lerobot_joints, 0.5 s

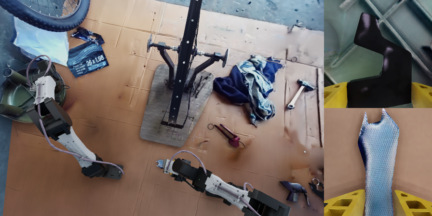R joints 72 81 24 -5 -6 -11, 67 -39 13, 4 48 -87, 100 -10 -1, 28. L joints 37 133 103 -50 -24 -63, 341 657 33, -12 42 -90, 97 22 -3, 62. Camera 107 27 1021, 25 4 -97, 17 -99 0
{"right_j1.pos": 72.3, "right_j2.pos": 81.1, "right_j3.pos": 24.5, "right_j4.pos": -5.2, "right_j5.pos": -5.8, "right_j6.pos": -10.7, "right_grip.pos": 30, "left_j1.pos": 37.4, "left_j2.pos": 133.2, "left_j3.pos": 103.0, "left_j4.pos": -50.0, "left_j5.pos": -23.5, "left_j6.pos": -62.8, "left_grip.pos": 66}

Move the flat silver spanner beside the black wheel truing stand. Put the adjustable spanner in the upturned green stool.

{"right_j1.pos": 72.3, "right_j2.pos": 81.1, "right_j3.pos": 24.5, "right_j4.pos": -5.2, "right_j5.pos": -5.8, "right_j6.pos": -10.7, "right_grip.pos": 0, "left_j1.pos": 37.4, "left_j2.pos": 133.4, "left_j3.pos": 104.2, "left_j4.pos": -50.7, "left_j5.pos": -23.6, "left_j6.pos": -62.7, "left_grip.pos": 23}
